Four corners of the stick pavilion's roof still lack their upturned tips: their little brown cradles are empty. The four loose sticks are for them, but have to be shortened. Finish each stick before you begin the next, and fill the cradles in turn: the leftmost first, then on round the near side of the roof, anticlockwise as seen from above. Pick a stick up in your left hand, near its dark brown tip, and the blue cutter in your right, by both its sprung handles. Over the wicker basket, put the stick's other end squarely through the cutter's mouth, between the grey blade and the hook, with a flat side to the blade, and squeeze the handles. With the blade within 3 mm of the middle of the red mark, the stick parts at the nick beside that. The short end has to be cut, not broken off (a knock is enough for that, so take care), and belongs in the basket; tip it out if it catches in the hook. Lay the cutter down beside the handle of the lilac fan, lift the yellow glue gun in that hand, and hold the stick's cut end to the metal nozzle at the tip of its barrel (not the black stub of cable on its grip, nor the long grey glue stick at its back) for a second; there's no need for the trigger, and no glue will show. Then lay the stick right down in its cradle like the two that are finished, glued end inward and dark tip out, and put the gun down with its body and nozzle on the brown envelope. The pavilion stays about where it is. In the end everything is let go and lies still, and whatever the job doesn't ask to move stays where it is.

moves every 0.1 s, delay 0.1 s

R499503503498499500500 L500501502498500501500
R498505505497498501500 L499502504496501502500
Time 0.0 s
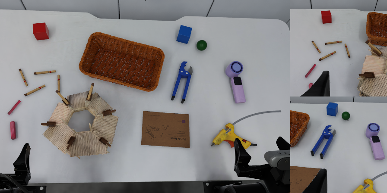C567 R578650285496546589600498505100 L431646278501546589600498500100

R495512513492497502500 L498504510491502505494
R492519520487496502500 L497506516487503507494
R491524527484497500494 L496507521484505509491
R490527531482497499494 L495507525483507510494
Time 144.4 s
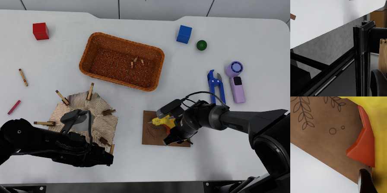C567 R546711299496600502582502557029 L489659275578562492562422493006

R468452491504487513490
R464454490505485515490
R462457487504484516490
R462458485503483516490
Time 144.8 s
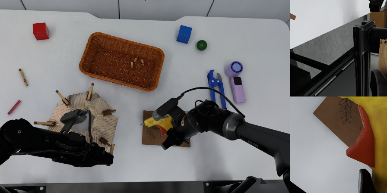C567 R537698295482598504572510569029 L489659275578562492562422493006

R462461482502483515490
R463463480502483514490
R469471483501487511490
R476477487501491508490
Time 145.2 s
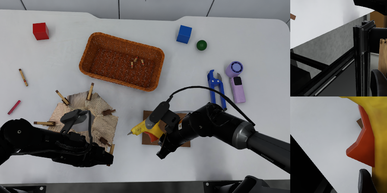C567 R528689289469595500557518580029 L489659275578562492562422493006

R481482491501494506490
R484484494501496505490
R486485495501497505490
R488486496501497505490
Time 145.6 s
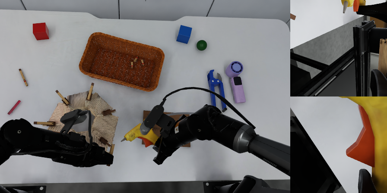C567 R525687287467594498553520583029 L489659275578562492562422493006

R487486496501498505490
R487486495501498504490
R487486496501498504490
R489487498500499503490
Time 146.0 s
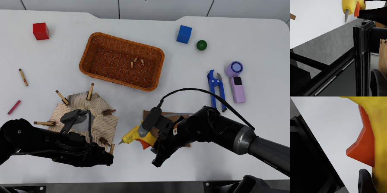C567 R523687285466594497550521584029 L489659275578562492562422493006

R491488499501500503490
R493490499501500503490
R494491500
R494490501501500503490
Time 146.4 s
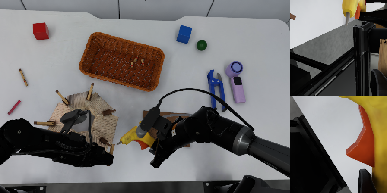C567 R522686285465594497551521583029 L489659275578562492562422493006

R494491500501499503490
R495492500
R496494500
R497497499
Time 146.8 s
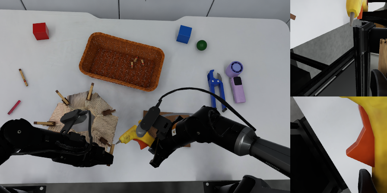C567 R521684285464593498550522584029 L489659275578562492562422493006

R498498499
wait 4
L498505499
L497510499
L496515498
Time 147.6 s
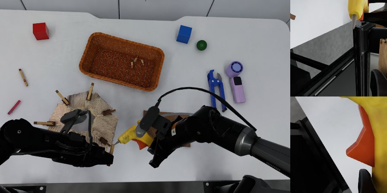C567 R521684285463593498550522584029 L489659275578562492562421493006

L497518498
L497518499
L498517500
L498513500
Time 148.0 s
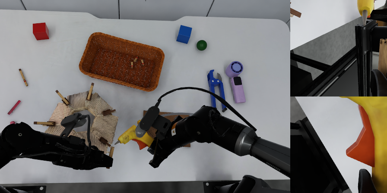C567 R521684285463593498550522584029 L489663274579561492561421492006

L500512501
L502512502
L502513502
L501511501
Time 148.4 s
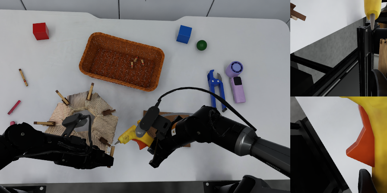C567 R521684285463593498550522584029 L490665275579561493561421493006

L500509500
L499508499
L499507499
L499507499
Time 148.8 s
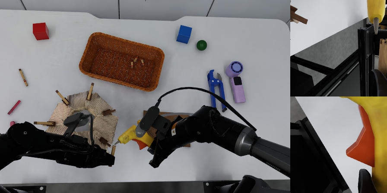C567 R521684285463593498550522584029 L490666275579561493561421493006

L499506499
L499506499
L499505499
L499504499
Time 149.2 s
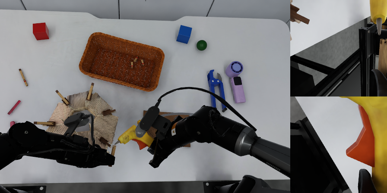C567 R521684285463593498550522584029 L490667275578562493561421493006

L499502499
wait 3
L500500501
L500500502
L500501504
L501500506
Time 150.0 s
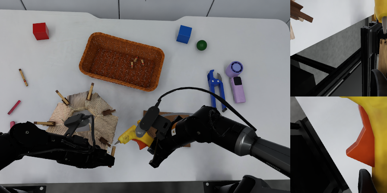C567 R521684285463593498550522584029 L490668275578562492562422493006

L501499506
L502498505
L502496504
L502495503
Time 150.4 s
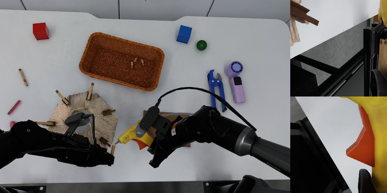C567 R521684285463593498550522584029 L490669276577563492563422494006

L502495502
L502495502
L502495502
L502496501
